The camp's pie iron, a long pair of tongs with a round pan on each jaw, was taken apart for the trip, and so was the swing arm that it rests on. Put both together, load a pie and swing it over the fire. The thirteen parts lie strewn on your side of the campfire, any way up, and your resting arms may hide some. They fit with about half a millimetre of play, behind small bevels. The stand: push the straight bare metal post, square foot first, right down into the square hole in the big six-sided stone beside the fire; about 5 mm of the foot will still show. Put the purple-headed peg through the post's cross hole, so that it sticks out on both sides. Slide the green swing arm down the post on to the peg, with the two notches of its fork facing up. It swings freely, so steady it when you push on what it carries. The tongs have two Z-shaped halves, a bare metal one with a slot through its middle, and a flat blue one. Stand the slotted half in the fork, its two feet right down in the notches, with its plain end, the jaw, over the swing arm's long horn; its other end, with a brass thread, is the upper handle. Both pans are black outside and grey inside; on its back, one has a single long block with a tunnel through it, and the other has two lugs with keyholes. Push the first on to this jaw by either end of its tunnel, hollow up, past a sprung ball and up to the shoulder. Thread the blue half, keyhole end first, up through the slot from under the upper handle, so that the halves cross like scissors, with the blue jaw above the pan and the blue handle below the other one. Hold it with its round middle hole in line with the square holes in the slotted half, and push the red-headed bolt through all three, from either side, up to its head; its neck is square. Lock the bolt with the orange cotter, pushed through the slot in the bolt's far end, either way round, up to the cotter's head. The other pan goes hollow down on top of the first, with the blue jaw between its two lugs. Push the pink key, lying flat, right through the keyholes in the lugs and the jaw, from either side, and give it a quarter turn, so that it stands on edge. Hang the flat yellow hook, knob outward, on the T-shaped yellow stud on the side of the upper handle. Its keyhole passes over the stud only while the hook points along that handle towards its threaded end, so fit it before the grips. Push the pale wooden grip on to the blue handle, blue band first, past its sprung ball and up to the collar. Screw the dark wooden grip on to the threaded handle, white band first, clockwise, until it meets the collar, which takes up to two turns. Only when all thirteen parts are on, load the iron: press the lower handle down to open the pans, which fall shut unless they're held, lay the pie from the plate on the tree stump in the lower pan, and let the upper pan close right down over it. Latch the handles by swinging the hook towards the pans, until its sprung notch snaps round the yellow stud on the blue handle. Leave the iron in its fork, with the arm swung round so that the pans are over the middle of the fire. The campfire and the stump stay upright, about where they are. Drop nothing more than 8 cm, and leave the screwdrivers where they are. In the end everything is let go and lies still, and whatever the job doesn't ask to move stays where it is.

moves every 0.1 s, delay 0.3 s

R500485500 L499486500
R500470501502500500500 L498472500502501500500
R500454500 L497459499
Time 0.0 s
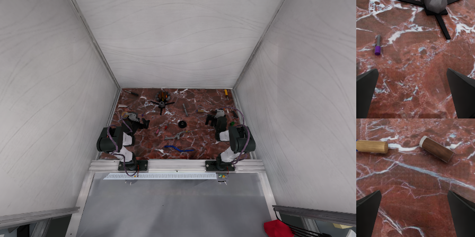C559 R578730395497535594600505502089 L438724387532520593594480472089

R501441502504500500500 L497452500504501501500
R503443498 L495456499
R505452492497499499500 L495463495497501501500
R509463484493499499500 L492468492494500502500
